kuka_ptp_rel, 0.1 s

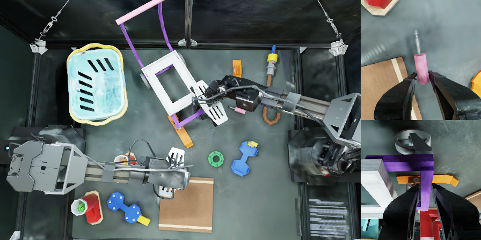R joints -28 17 13 22 52 110, 139 -39 79, -19 28 -94, -85 -52 2, 14. L joints -7 29 -1 1 76 -174, -51 58 52, 6 24 -97, 97 -25 0, 15. Camera 3 7 866, 15 2 -99, 1 -100 -1

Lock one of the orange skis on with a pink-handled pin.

R: GRIP(0.0)
L: GRIP(0.0)
